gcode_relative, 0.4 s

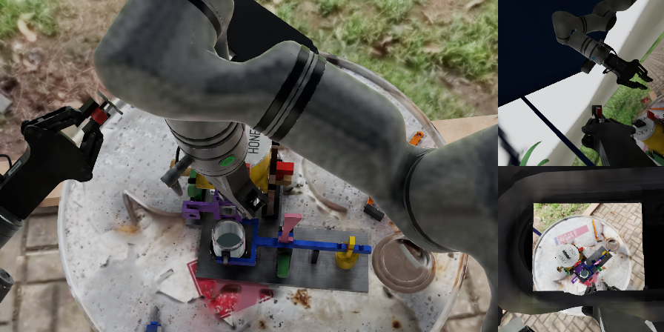R 318 56 257, 16 -9 -98, -67 -74 -4, 22. L 386 211 315, 70 -64 32, -19 -59 -79, 9. Camera 12 29 846, 51 2 -86, 4 -100 0

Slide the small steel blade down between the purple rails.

T1 G91 G1 X-0.1 Y0.3 Z0.6 A0.2 B-0.1 C0.0 S24.0
T2 G91 G1 X-13.1 Y-65.9 Z-71.8 A-14.7 B26.1 C-6.6 S0.0
